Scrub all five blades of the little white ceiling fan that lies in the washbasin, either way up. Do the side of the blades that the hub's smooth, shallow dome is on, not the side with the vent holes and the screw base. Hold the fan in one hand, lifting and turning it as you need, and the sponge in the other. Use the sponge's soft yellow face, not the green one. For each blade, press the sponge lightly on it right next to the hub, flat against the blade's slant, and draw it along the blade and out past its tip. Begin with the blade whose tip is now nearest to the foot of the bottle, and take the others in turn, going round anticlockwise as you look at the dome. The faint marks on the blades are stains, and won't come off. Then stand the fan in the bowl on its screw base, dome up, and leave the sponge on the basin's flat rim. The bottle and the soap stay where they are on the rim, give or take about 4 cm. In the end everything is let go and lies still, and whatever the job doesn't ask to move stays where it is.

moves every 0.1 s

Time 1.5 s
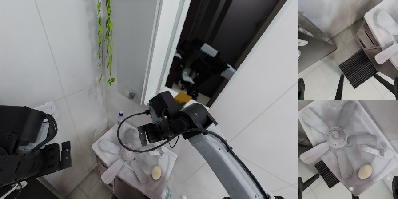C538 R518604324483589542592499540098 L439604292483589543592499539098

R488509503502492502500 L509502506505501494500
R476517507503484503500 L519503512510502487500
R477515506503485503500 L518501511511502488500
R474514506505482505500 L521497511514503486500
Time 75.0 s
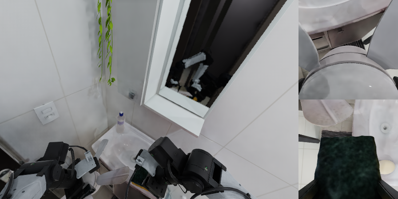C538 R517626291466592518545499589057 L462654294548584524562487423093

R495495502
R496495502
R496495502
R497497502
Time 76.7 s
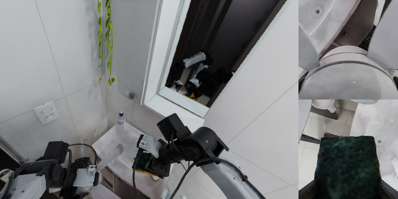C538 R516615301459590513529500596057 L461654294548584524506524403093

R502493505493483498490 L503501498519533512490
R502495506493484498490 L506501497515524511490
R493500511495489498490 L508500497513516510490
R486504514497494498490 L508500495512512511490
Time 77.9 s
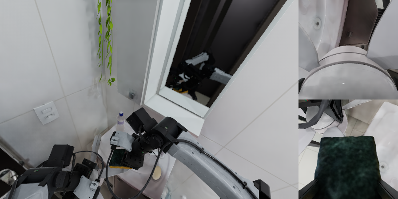C538 R491621305456590505513501599057 L464654293544586528476541412093

R468532491497503497490 L499500501
R479525495498504497490
R486525496499504497490
R491527495498503496490
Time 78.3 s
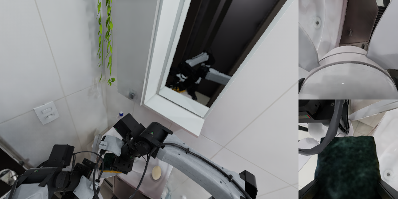C538 R484627303455589504514502599057 L464654294543586528474541413093

R492529492498502495490
R493527492498501495490
R496522494498501496490
R500521495498501496490
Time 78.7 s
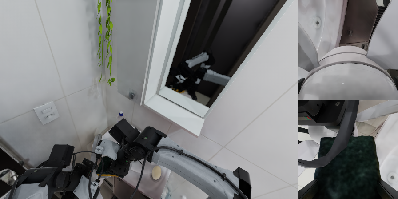C538 R482631301456590503513503599057 L464654294543586528474541413093

R502521495498501495490
R504522493497501495490
R504522492497500494490
R505522491497500494490
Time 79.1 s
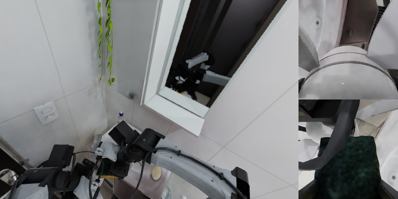C538 R482633301456590502513503599057 L464654294543586528474541413093

R504521491497500495490
R504519492498500495490
R504516493498500495490
R503513494498500496490
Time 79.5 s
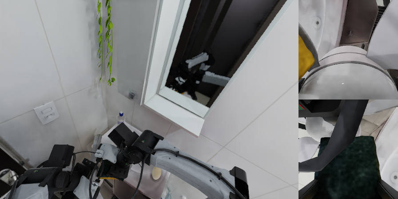C538 R482635300457590502512504599057 L464654294543586528474541413093

R503512494498501496490
R504512494498501496490
R504513494498501496490
R504511495498501496490
R503507498499501497490
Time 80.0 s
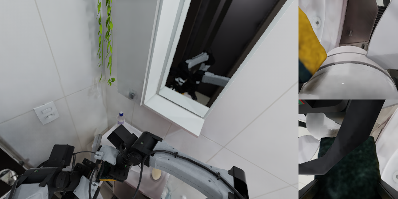C538 R482637299458591501512505599057 L464654294543586528474541413093

R503506499
R503505499
R503505499
R502504499
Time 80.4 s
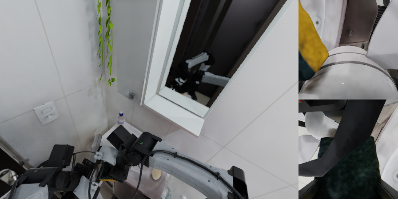C538 R482637299459591501513505599057 L464654294542586528474541413093

R502503499
R502503499
R502502499
R502502499
R502502499
R502501499
R502501498
R502501499
R502501499
hold
R506499498499498499490
R510498497498496498490
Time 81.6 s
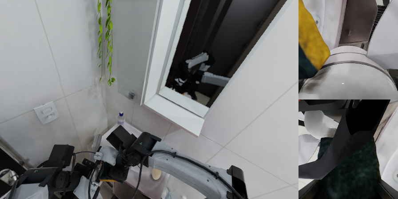C538 R482638299459591501513505599057 L464654294542586528474541413093

R516495498499496498490
R521492499498496498490
R529489500498498498490
R536485501
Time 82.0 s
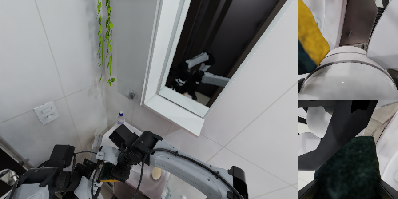C538 R484637299459591498510507599057 L465654293544586527474541413093

R541483501 L498499501
R543484501501499497490 L497500501
R542486499500499498490 L497500501
R541487498 L497500501
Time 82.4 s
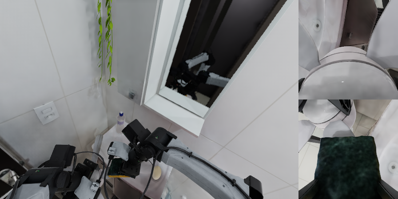C538 R493633302458591500512505599057 L465654293544586527473541413093

R541488498500499499490 L497500501
R540490497500498500490 L497500501
R540491497500499500490 L497500501
R540491497500499501490 L498500501
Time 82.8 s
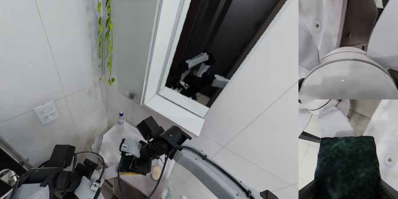C538 R503630304456590501514506599057 L465654293544586527473541413093

R537491497500499501490 L498500501
R534492496500499501490 L498500501
R529494494 L498500501
R525495494500498500490
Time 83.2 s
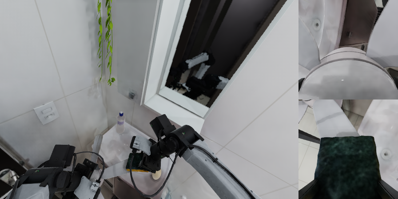C538 R511628306454589503516506598057 L464654293543586527473541413093

R522496495500499499490
R519496496
R516495496502500500490
R512492500504500502490 L503499500
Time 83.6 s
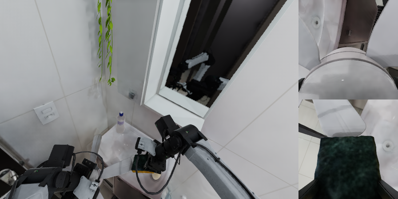C538 R516629306457590500518508598057 L464654293542586528474541413093

R510490502505500504490 L503499500
R508488503506500504490 L503499500
R505488502505499504490 L502499500
R501488500505499504490
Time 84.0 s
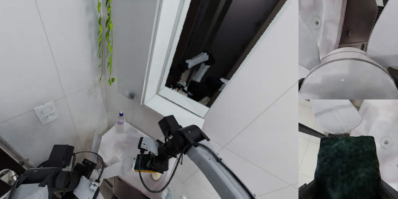C538 R519629306458591501519508598057 L464654294543586528474541413093

R500488500505499504490
R500488501505499505490
R500488501505499505490
R499489501504499504490
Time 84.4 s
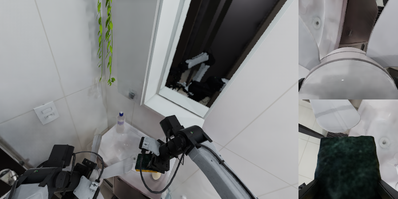C538 R519628306457590503519505598057 L464654294543586528474541413093

R497491500503499504490
R496493500501499503490
R497494501
R498495502
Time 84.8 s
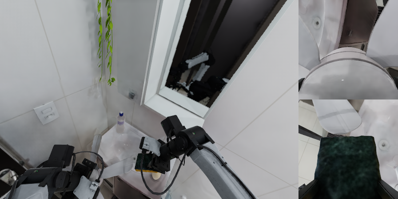C538 R519627306455589504518505598057 L464654294543586528474541413093

R498496502
R499498501
hold
hold
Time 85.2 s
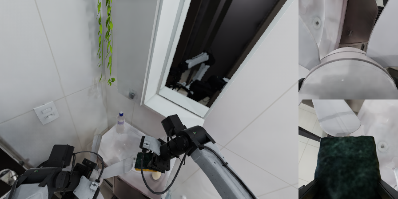C538 R519626306454589504518504598057 L464654294543586528474541413093

hold
R506494493500501500490 L504504513496492502490
R511487486501502501490 L507509526493485503490
R510485490504503501490 L514514536488480505490
R507486496507503502490 L516522538484477506490
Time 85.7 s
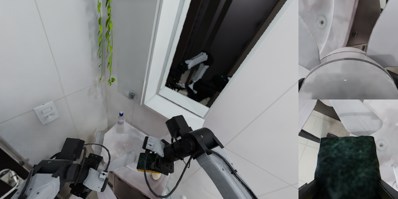C538 R521622304453588508520502598057 L470653301541587527482536409093

R503493501505502501490 L509521527485480506490
R500500503503501500490 L510519524486480506490
R498504504 L513518523487479506490
R497505504502500500490 L517519524486480506490
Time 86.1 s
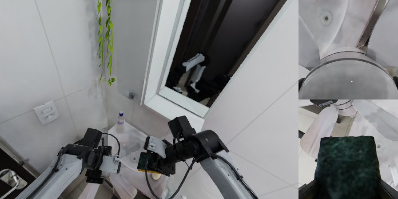C538 R521621304452587510520500598057 L477655311536590524497527404093

R497506503502500501490 L522522520485480506490
R496507502502500502490 L522523518485478506490
R496508501502499503490 L522524517485478507490
R496508501 L511522509487482507490
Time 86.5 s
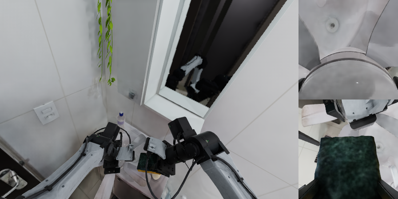C538 R521622303451586510519499598057 L489657319533592521512518402093

R495507501 L511523509488483507490
R495507500 L513524510488482508490
R496507499501500503490 L521527515489481508490
R496507499 L517526511490484508490
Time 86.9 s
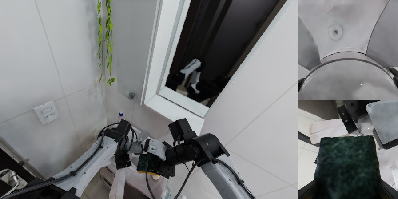C538 R521622303450586511519499598057 L497658324530593520524513404093

R496507499 L514529510492485507490
R497508500 L512531514494486507490
R497509500 L512532517496487506490
R498508500 L508543513497492506490
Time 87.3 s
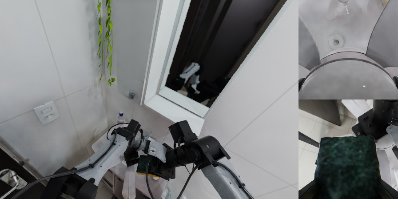C538 R521623301449585510519499598057 L507663329529594519535508407093

R498507501500500500490 L502548509498496506490
R498507501 L496545508499498506490
R498507502 L495544509499498507490
R498507502 L496541508499498507490
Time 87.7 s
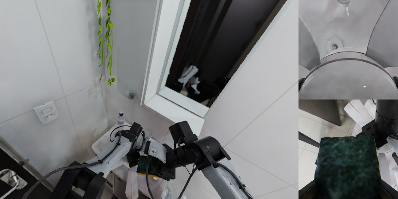C538 R521623301449585511519499598057 L509670331529594518536507407093

R498507502 L496540507499499507490
R498507502 L497536507499499507490
R498505502 L497530508500499506490
R498502502 L496523508501499506490
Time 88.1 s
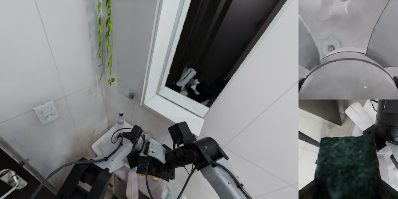C538 R521625301449585510519500598057 L510677332529595516536505407093

R499501501 L495522507501499506490
L495524505500499507490
L495527504499499507490
L494529502499499507490
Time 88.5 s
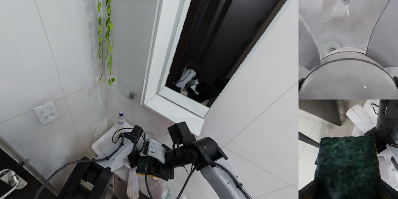C538 R520625302449585510519499598057 L511679333529594516535505407093

L493527501499499507490
L492523501499499507490
L492521501499499507490
L492521501499499507490
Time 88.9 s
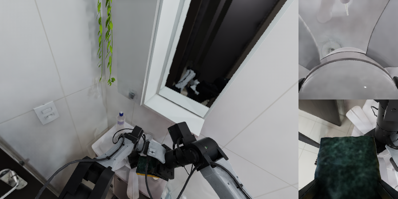C538 R520625302449585511519499598057 L511680333529595516535505407093

L492521501499499507490
L491520501499499507490
L492518500499499506490
L493511500500499504490
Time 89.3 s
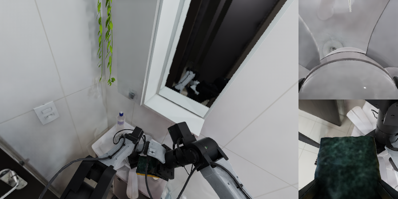C538 R520625302449585511519499598057 L511683334526595516536506407093

L494509497499500504490
L495508496498500503490
L496508496498500502490
L496508495498500502490
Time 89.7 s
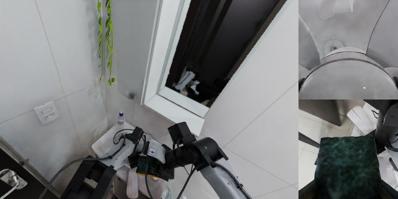C538 R520625302449585511519499598057 L511683334525595517536507407093

L496507495498500502490
L496507495497500502490
L496507494497500502490
L496507494497500502490
L498504497499500501490
L500501500500500500490
L500501500500500500514
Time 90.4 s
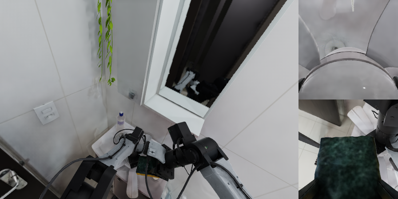C538 R520625302449585511519499598057 L511683335525595518536508407093

L500501499500500500506
L500501499500500500505
L501498499
L502496499
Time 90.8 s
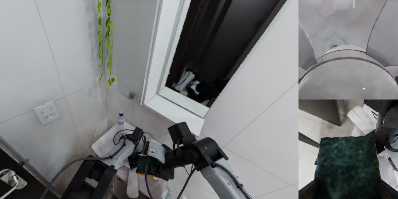C538 R520625302449585511519499598057 L510684335523596517536508407097

L502496498
L499488497
L497480495
L493466493
L490451492
L488442490
L489438491
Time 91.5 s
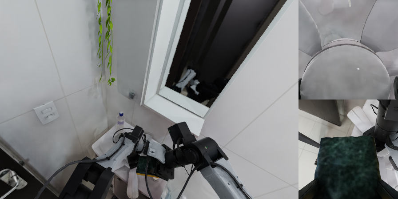C538 R520625302449585511519499598057 L509677332523596516536507407097

L492451495
L493466498
L496474501
L498475503503501498500
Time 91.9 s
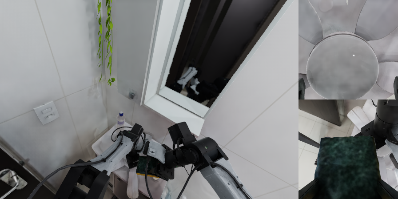C538 R520625302449585511519499598057 L507673330522597515536506407097

L499475504503501497500
L499474505504501497500
L500475506504501497500
L502478506504501497500
